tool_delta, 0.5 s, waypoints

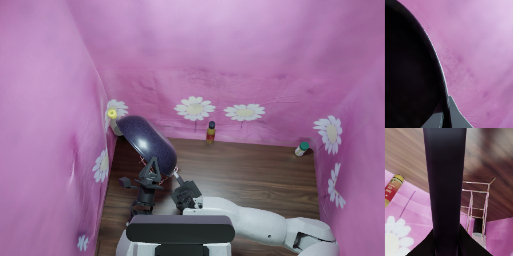R -29 1160 317, -7 83 55, -85 24 -47, 17. L -134 964 361, 21 -39 90, 58 -69 -44, 4. Camera 1367, 0 89 45, 100 0 0

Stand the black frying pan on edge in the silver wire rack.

R486493497504497498483 L509507497497504499496
